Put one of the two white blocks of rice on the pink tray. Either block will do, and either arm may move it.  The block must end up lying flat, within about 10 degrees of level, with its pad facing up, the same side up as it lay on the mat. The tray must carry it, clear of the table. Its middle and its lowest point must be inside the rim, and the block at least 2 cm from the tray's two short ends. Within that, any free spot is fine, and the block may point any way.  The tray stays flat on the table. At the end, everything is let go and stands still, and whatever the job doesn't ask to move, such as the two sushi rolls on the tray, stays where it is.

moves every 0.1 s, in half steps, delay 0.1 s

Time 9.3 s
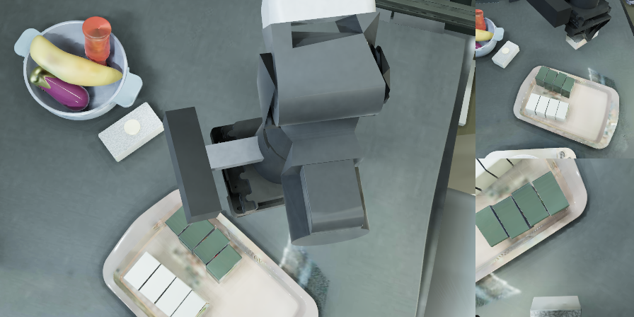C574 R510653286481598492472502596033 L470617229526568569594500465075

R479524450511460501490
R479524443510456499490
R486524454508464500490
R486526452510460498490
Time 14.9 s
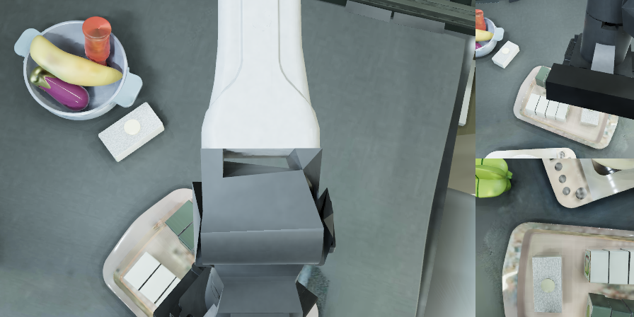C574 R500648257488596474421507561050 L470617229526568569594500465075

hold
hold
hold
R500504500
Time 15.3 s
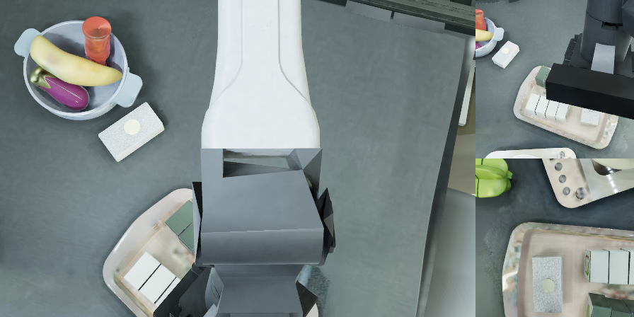C574 R500648257488596474421507561050 L470617229526568569594500465075

done
